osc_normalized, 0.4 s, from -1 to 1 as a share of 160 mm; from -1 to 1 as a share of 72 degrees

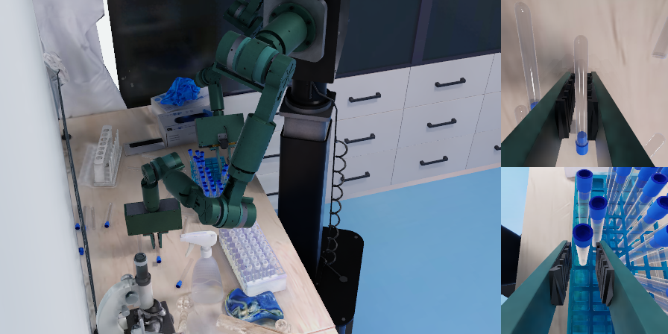R 220 69 93, -26 57 -78, 90 44 2, 23. L 345 374 28, 7 -16 -98, -92 -40 0, 11. Base. Head 12 65. Camera -228 1655 1352, 18 -77 -61, -97 -23 0

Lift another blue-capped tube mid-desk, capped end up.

[0.040, -0.094, 0.187, 0.004, 0.006, -0.004, 0.44, 0.006, -0.098, 0.375, 0.009, -0.210, -0.299, 0.93, 0.000, 0.000, 0.000, 0.000, 0.000]
